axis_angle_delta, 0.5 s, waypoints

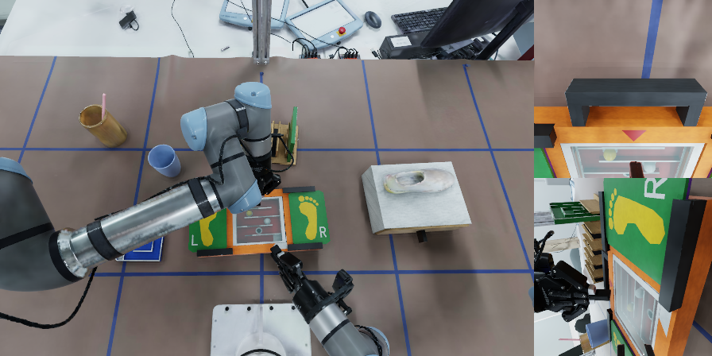R 249 -41 115, 76 52 -38, -44 -2 -90, 22. L 396 4 91, -50 -2 -86, 5 -100 0, 0. Camera 191 -3 820, 35 -2 -94, -2 -100 2

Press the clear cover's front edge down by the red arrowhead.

right position: 0.0 0.0 0.0; rotation: 0.13 0.05 -0.99 0.1; gripper: 2.2
left position: 0.1 0.2 -1.1; rotation: 0.58 -0.70 -0.41 0.1; gripper: 0.0
